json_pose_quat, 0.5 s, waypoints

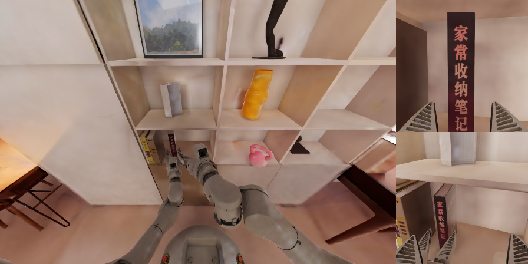R 465 67 298, 88 34 -35, 36 -93 0, 119. L 631 206 134, 98 21 0, 21 -98 0, 74. Base. Camera 52 25 717, 81 1 -59, 0 -100 0
{"right": {"position": [0.465, 0.067, 0.298], "rotation": [0.105, -0.806, -0.149, -0.563], "gripper": 0.119}, "left": {"position": [0.631, 0.206, 0.134], "rotation": [0.074, -0.703, -0.073, -0.703], "gripper": 0.074}, "base": [0.000, 0.000, 0.000]}

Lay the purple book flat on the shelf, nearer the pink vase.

{"left": {"position": [0.667, 0.214, 0.133], "gripper": 0.076}}
